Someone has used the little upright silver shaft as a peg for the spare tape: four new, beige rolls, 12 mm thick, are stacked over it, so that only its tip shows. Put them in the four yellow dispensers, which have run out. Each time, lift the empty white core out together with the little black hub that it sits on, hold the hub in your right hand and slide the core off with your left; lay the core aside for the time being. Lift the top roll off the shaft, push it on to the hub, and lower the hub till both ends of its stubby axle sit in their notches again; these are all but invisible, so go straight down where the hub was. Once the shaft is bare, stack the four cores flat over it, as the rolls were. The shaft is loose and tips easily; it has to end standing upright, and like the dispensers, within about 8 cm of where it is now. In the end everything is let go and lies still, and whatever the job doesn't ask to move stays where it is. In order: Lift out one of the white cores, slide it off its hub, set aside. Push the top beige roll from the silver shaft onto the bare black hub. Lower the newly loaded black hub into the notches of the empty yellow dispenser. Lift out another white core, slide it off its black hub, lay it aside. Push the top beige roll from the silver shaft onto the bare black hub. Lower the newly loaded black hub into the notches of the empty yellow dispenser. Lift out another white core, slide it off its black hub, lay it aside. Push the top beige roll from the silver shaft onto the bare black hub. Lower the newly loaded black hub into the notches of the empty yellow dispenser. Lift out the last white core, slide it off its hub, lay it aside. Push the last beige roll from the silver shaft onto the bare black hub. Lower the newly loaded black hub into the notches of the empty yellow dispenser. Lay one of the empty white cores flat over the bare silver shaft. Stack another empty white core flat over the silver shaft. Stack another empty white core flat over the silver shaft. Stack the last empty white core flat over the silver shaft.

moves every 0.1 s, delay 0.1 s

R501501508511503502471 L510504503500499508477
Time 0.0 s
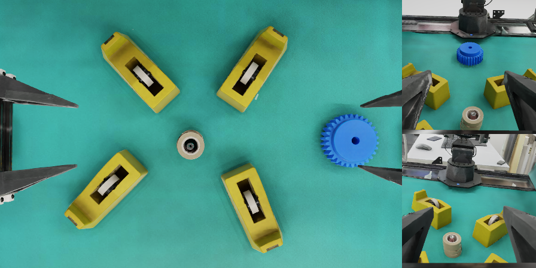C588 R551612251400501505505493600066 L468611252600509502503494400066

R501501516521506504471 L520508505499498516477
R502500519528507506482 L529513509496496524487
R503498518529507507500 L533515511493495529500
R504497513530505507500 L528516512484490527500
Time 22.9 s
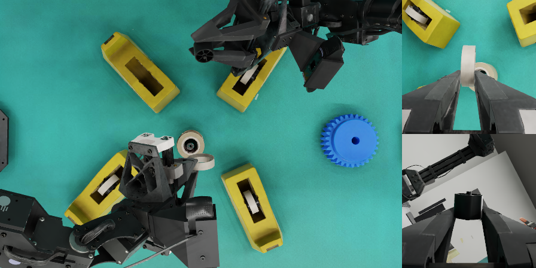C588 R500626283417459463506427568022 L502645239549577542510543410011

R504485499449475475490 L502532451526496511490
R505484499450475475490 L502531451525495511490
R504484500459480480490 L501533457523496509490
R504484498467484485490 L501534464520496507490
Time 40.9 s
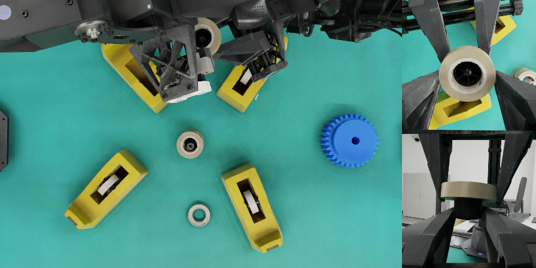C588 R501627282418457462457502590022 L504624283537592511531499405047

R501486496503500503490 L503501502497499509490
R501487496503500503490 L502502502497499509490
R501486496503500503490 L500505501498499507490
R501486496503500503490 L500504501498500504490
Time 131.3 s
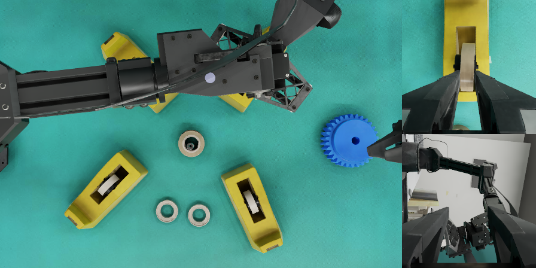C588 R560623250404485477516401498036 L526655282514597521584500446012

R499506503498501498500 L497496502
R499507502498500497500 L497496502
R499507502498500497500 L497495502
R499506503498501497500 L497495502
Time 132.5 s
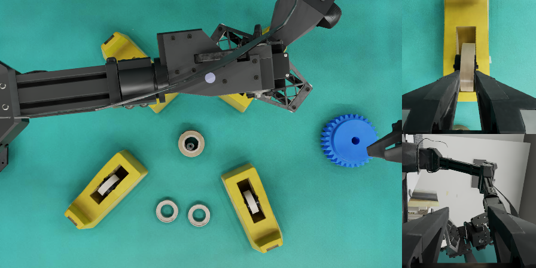C588 R560623250404486476515401498036 L526655282514597521584500446012

R499506502498501498500 L497495501
R499505503 L496497503
R499506503 L497495502
R499506503498501498500 L497495502
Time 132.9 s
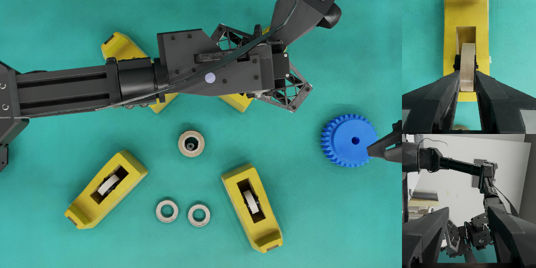C588 R560623250404486476515401498036 L526655282514597521584500446012

R499506502498500498500 L497495501
R498506503497500498500 L496496503
R498506503498501497500 L496495501
R499506503498501498500 L497496502
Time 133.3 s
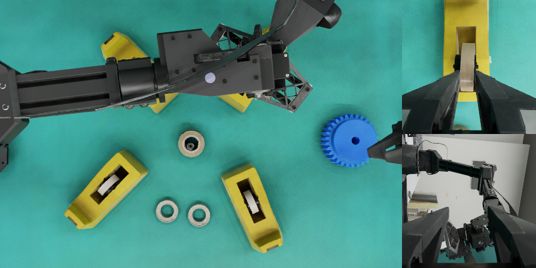C588 R560623249404486476515401498036 L526655282514597521584500446012

R499506503498501498500 L497495501501500499490
R499505502498501498500 L497494500
R498506503498501497500 L496497499
R499506503498501498500 L496498500
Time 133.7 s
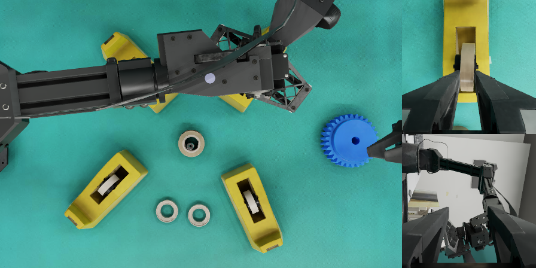C588 R560623250404486476515401498036 L526656282514597521584500445011

R499505503498501498500 L497499500501501500490
R499505503498501498500 L497499500
R499506502498500498500 L497501501
R499506503497501498500 L497503502
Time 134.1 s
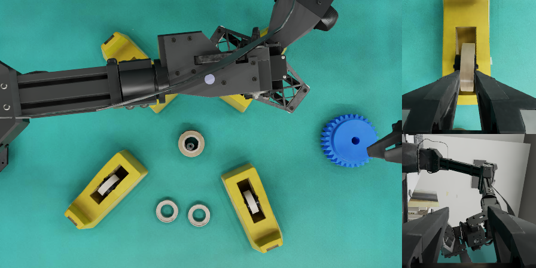C588 R560623249404485476516401498036 L526658282514597521584500445011

R499506503498501498500 L497504501
R498507503498501497500 L496506501501500502490
R499506503498501497500 L496504500
R499506502498501497500 L497502500
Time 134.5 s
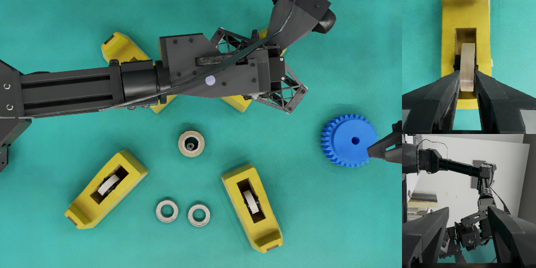C588 R560623249404486476515401498036 L525661282513597521583500445011

R499505503498501498500 L497503500
R498505503498501498500 L497503500
R498505503497501498500 L497503500501501500490
R498505503 L497505501
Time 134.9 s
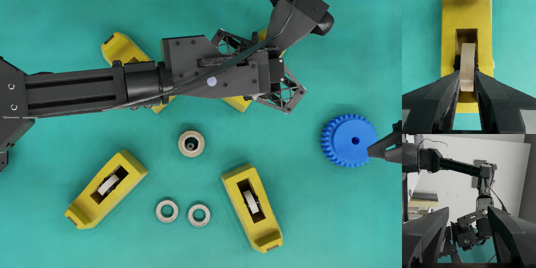C588 R560623250404486477515401498036 L525663282513597521583500445011

R499506502 L496503500
R499506503 L496503500
R498505502 L497504500
R499505502 L497504501
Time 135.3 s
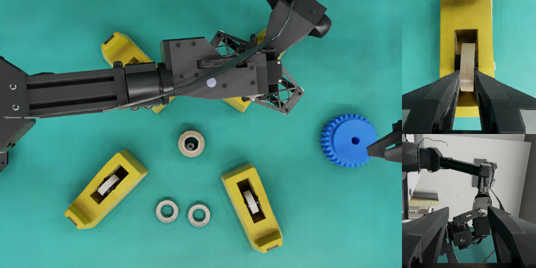C588 R560623250404486477515401498036 L525665282514597521583500444011

R499507502 L496507501501501501490
R499506502 L497504501
R499505502 L496505501
R499505502 L500500500500500500490
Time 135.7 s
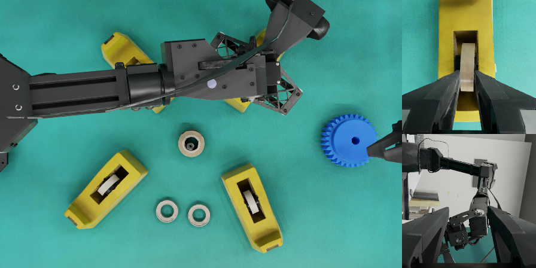C588 R560623250404486477515401498036 L526666282514597521583500444011

R499505502 L500500500
R499506503
R499505503 L499500500
R499506502 L498498500
R499506503 L498498501
R499505502 L499498500
R499506503 L499498499500500500532
R499506503 L499498500500500500532
R499506503 L499497499500500500524
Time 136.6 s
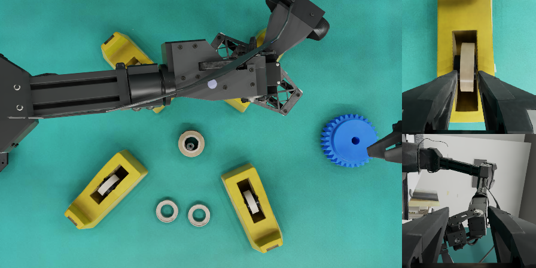C588 R560623249404486476515401498036 L525667281513597521583501444037

R499506503498501498500 L498495502501500500505
R499506503 L499494500
R498507503498501498500 L499494501
R498507503498501498500 L499494501
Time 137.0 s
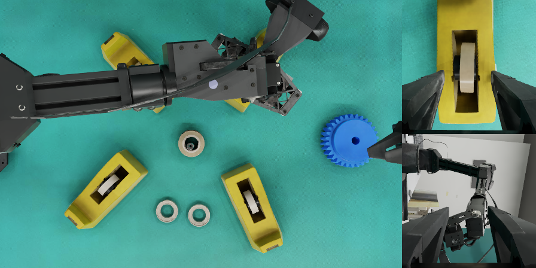C588 R560623250404485476516401498036 L525668281513597520583501444042

R498506503498500497500 L501477501501500498500
R499506502497500497500 L503459501501501495500
R499506503497501497500 L503451493501506496500
R499505504498501498500 L502443486501511496500
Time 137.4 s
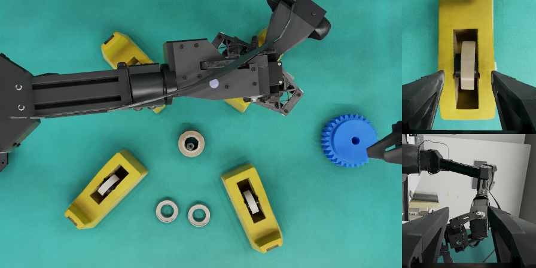C588 R560623249404486476515401498036 L525664281513597520582501442042

R499504504 L500456473501524497500
R498505503 L498473464501534498500
R498505504497501498500 L498483457501540497500
R498505503498501498500 L497487458501540498500
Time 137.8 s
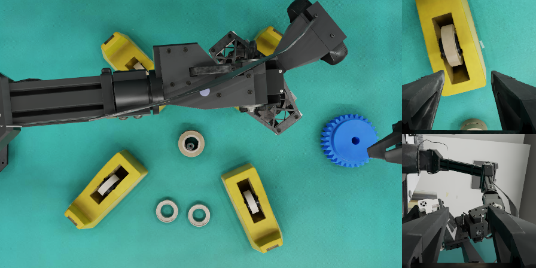C588 R560623249404486476515401498036 L526658271519597514556501417042

R498506503498501498500 L498486458500540497500
R499505503498501498500 L497484460500540497500
R499506503497501498500 L498485460500540497500
R499506502498500498500 L497485459500539497500
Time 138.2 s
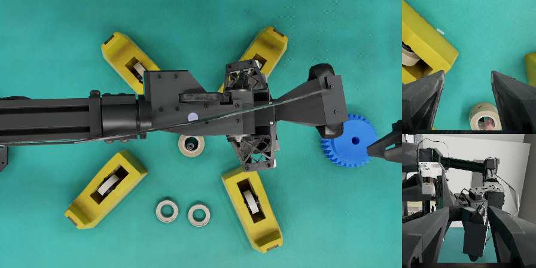C588 R560623250404486476515401498036 L526658257523597503508501400042

R499505503498501498500 L498488459500539497500
R499506503498501497500 L500489458500540498500
R498506503498501497500 L500488458499540497500
R498506503498501498500 L500489457499540497500
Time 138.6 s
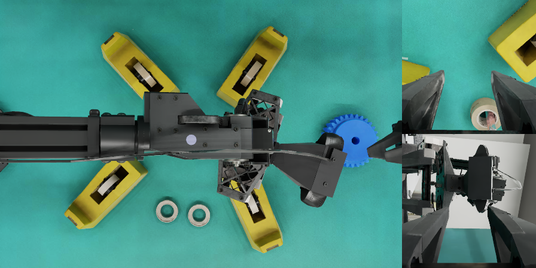C588 R560623249404486476515401498036 L525657244523597491459501409042

R499505503498501498500 L500491458499540498500
R499505503498501498500 L499494457500541499500
R498505503497501498500 L499497460500538499500
R499506503497501498500 L498501461499535499500
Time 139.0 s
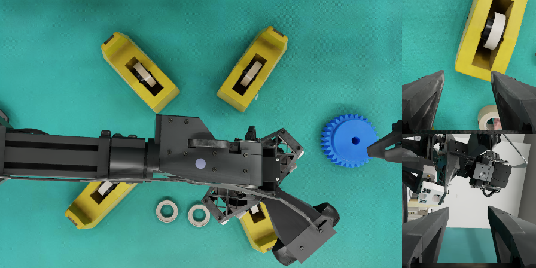C588 R560623250404485476516401498036 L524658230516597481420502440042

R499506503497501498500 L497507472499522499500
R499506502498500497500 L495515484498509501500
R498507503498501497500 L496509493
R498506503498501498500 L496506496
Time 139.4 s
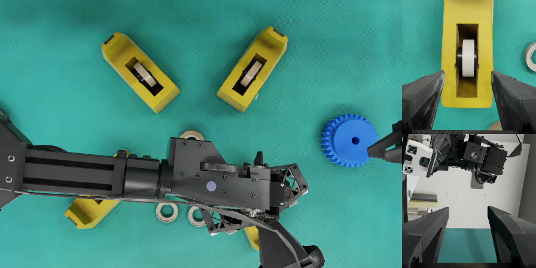C588 R560623249404486476515401498036 L523663224512597477410501456042

R499506503498501498500 L496500497
R499504502 L496498496
R499506502498501497500 L496496498
R498505503498501498500 L496498498
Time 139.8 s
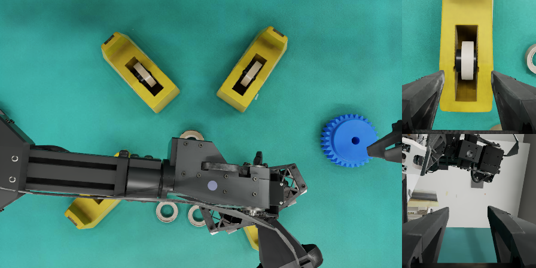C588 R560623250404486477515401497036 L523663224512597477410501456042

R499507502497500497500 L496497497
R499506502497500498500 L497496498
R499506502498501497500 L498495498
R498506502497501497500 L497495498
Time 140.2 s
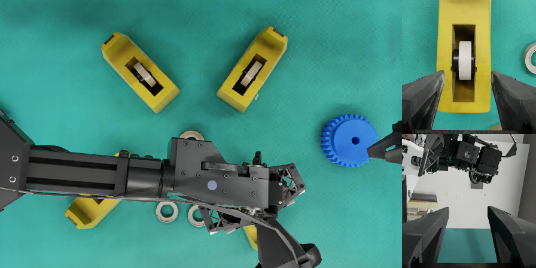C588 R560623250404486476515401497036 L523664224511597477410500456042

R498506503498501498500 L499494499
R499506502497500498500 L498495498
R499505503498500498500 L499493497
R499506503497501497500 L499493498
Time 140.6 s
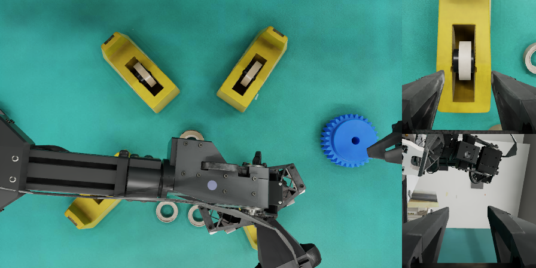C588 R560623249404485476516401498036 L523664224511597477410500456042

R498506504498501497500 L499495498
R498506504498501498500 L499494498
R499506503498501498500 L498495497
R499506503497501498500 L498494497
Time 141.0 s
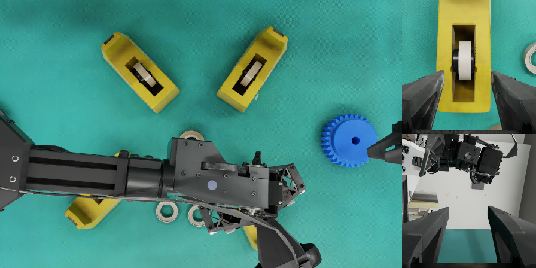C588 R560623249404486475515401498036 L523664224511597477410500456042

R499505504498501498500 L498495497
R499506504498501498500 L499495498
R498506503498501497500 L499495498
R498506504497502497500 L498495497
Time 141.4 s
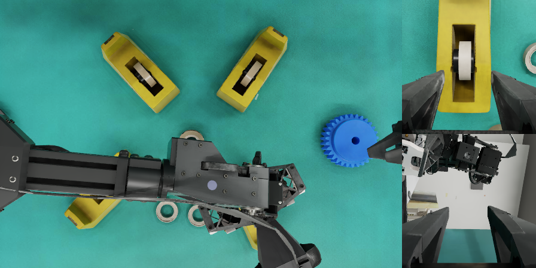C588 R560623250404486476515401498036 L523664224511597477410500456042

R498506503497501498500 L498495498
R499505502498500498500 L498495498
R499505502 L499495498
R499506502498501497500 L498495498
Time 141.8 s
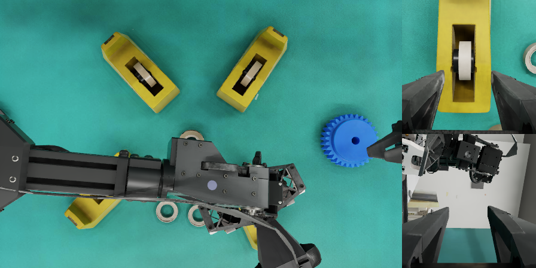C588 R560623249404486476515401498036 L523664224511597477410500456042

R498505504497501498500 L498495498
R498505504497501498500 L498494498
R499505503498501498500 L498496498
R499504503 L498494498
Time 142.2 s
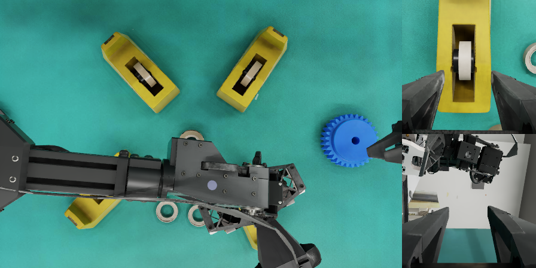C588 R560623250404486476515401498036 L523664224511597477410500456042

R498505503498501498500 L498495498
R498506503497501498500 L498495498
R498505503498501498500 L499494499
R498506503498501497500 L499497500500500499500
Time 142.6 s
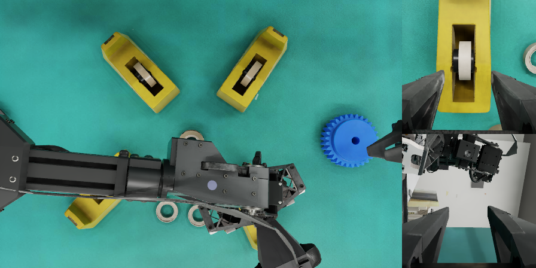C588 R560623250404485476516401498036 L523664224511597477410500456042

R499506503498501498500 L499500500501501499500
R499506502498500498500 L499501501
R499505502498500498500 L499503499
R499506503498501497500 L498504499
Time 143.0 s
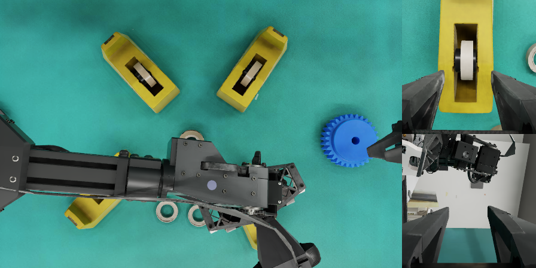C588 R560623249404485475516401498036 L523665224512597478410501456042

R498507504498502497500 L498505498500500500500
R498505504498501498500 L497504497
R499505503498501498500 L498504498
R499505502 L497504498
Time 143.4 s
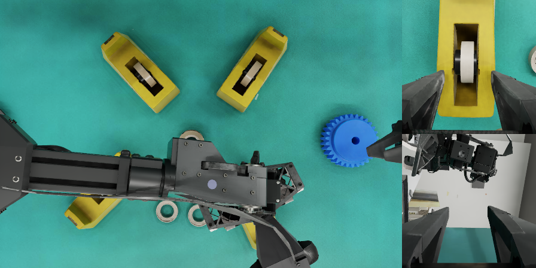C588 R560623249404486476515401498036 L523667224512597478410502456042

R499505503498501498500 L497503497500500501500
R499506503498501498500 L497502497
R499505502498501498500 L500500500500500500500
R499506503498501498500 L500500500
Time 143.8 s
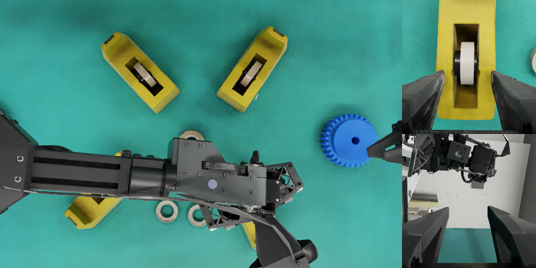C588 R560623250404486476515401498036 L523668224512597478411501455042

R499505503498501498500 L499499499
R499505503498501498500 L500498498
R499506502498501497500 L498498500
R499505503498501498500 L499497500
